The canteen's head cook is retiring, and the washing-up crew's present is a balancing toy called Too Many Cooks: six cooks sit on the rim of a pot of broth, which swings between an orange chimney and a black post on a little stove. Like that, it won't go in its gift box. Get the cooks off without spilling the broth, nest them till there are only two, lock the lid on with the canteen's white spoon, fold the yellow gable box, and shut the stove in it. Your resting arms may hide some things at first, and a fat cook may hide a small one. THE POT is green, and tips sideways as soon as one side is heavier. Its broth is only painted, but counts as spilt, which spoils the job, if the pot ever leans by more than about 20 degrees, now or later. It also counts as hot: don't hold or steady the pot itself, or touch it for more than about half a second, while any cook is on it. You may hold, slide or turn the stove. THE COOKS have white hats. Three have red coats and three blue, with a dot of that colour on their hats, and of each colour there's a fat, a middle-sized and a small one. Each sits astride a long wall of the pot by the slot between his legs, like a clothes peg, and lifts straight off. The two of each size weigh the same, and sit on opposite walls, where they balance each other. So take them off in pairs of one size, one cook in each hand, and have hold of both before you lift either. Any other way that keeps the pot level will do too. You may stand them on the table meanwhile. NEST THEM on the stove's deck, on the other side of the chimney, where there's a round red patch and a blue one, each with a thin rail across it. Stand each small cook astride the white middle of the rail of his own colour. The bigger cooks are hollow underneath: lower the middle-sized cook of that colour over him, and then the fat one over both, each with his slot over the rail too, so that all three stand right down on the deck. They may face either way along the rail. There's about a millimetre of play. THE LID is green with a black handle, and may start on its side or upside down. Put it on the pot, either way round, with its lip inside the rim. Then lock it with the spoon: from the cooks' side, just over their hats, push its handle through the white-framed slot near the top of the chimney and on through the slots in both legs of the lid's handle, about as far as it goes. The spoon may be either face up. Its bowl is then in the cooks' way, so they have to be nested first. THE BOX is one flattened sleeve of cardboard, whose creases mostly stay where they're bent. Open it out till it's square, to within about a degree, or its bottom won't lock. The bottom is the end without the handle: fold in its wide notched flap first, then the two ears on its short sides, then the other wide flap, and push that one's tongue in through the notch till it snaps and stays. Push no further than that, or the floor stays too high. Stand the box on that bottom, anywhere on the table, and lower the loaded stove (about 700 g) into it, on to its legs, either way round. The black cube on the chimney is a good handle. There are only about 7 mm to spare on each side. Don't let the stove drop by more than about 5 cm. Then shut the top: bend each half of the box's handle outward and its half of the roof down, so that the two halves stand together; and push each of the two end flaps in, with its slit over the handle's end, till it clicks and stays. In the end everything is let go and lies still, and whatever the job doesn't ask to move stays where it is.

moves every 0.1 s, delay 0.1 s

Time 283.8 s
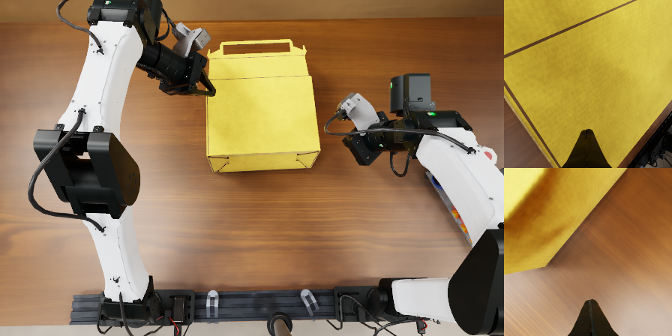C573 R554676321462589525575513565000 L480657342566575500574435481000

R496505502479512522500 L485500503482478497500
R496505503479512522500 L484501503481478497500
R495504504479512522500 L484501504481478497500
R495503505479513521500 L484501504482478497500
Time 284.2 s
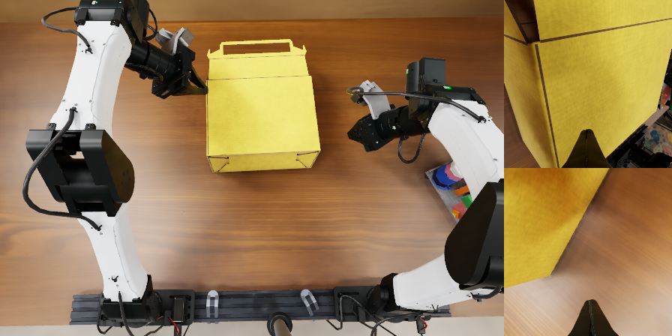C573 R557677325452586516579534551000 L476657343569573501573432506000

R495503506480513521500 L487502503482479498500
R496502506480513521500 L490504501482480500500
R496502505479514522500 L489504500481480499500
R495502506479514522500 L486504501481480498500
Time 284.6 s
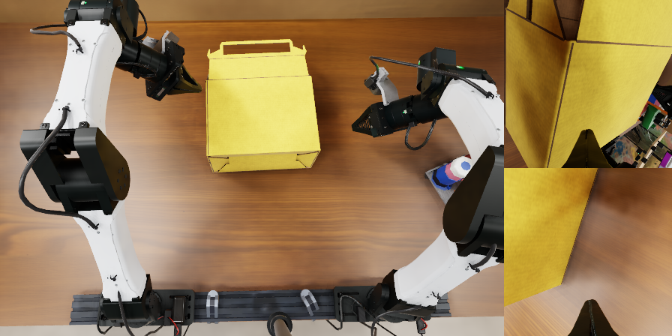C573 R560677330439579509577556530000 L473657344570571503566434534000

R491502509479514522500 L481513500480479496500
R487501511479514522500 L479521500480479495500
R476501512478513522500 L485531498483483496500
R467500513478512522500 L491537498487487498500
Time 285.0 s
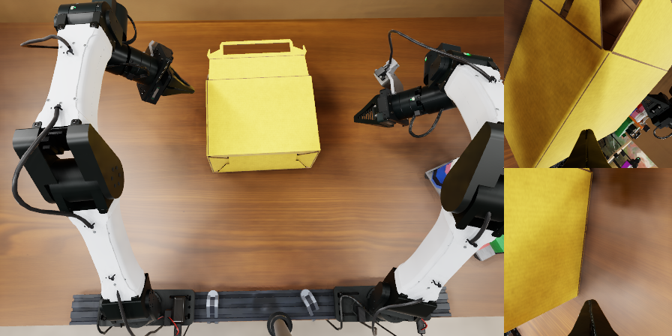C573 R560677336430571506571569513000 L468661345572569505556438556000

R466500514479512521500 L497540497491493500500
R466500512481510519500 L499538496493496501500
R467501508483508517500 L498535496495498501500
R471501505485507514500 L499533495495498502500
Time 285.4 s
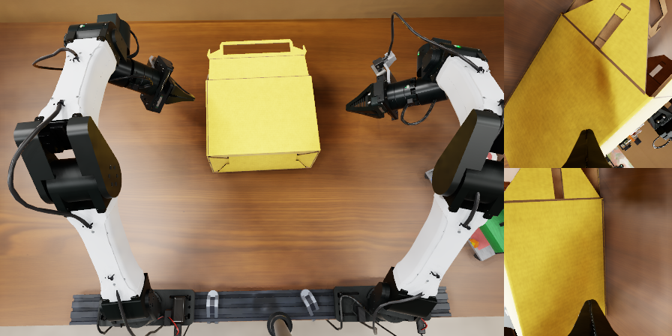C573 R555676343420560506560580493000 L467672345573568506550441564000

R474502504486506513500 L499524495496499502500
R475502503486505513500 L498516494497499502500
R476503502487504512500 L497511495
R476504500487504511500 L498510495
